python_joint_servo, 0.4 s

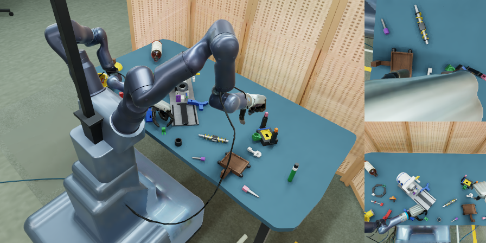R joints 71 -39 -31 -116 -50 50 -12, 403 -343 201, -3 17 -98, 98 20 0, 55, tips -13 84 129, -27 129 150, -30 77 98, -43 78 81, -58 81 72. L joints -49 -101 2 -79 90 45 -11, 249 -7 22, -49 -61 -63, 78 -63 1, 34, tips -3 90 120, 15 117 148, 17 78 90, 32 83 76, 51 85 69. Camera -399 -758 994, 52 50 -69, 70 -71 1
right.servo_j([1.232, -0.675, -0.533, -2.017, -0.876, 0.881, -0.212])
right.gripper.move(0.055)
right.move_thumb(-0.013, 0.084, 0.129)
right.move_index(-0.027, 0.129, 0.150)
right.move_middle(-0.030, 0.077, 0.098)
right.move_ring(-0.043, 0.078, 0.081)
right.move_little(-0.058, 0.081, 0.072)
left.servo_j([-0.849, -1.760, 0.037, -1.380, 1.573, 0.786, -0.194])
left.gripper.move(0.034)
left.move_thumb(-0.003, 0.090, 0.120)
left.move_index(0.015, 0.117, 0.148)
left.move_middle(0.017, 0.078, 0.090)
left.move_ring(0.032, 0.083, 0.076)
left.move_little(0.051, 0.085, 0.069)

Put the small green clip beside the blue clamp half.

right.gripper.move(0.060)
right.move_index(-0.027, 0.128, 0.150)
left.servo_j([-0.840, -1.797, 0.034, -1.365, 1.559, 0.783, -0.166])
left.gripper.move(0.032)
